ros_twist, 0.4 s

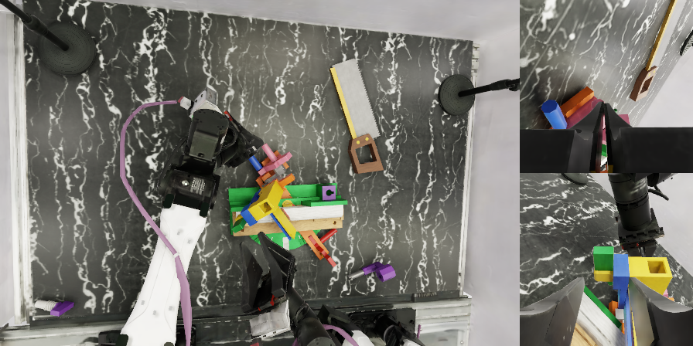R 281 89 166, 77 64 1, 55 -67 50, 45. L 489 71 77, 44 -58 -68, 42 -54 73, 0. Camera 458 179 723, -6 -18 -98, 2 -98 18

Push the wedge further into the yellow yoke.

right_twist: {linear: {x: 0.000, y: 0.000, z: 0.000}, angular: {x: 0.00, y: 0.00, z: 0.00}}
right_gripper: {position: 0.045}
left_twist: {linear: {x: 0.002, y: 0.001, z: 0.002}, angular: {x: 0.00, y: -0.01, z: 0.00}}
left_gripper: {position: 0.000}
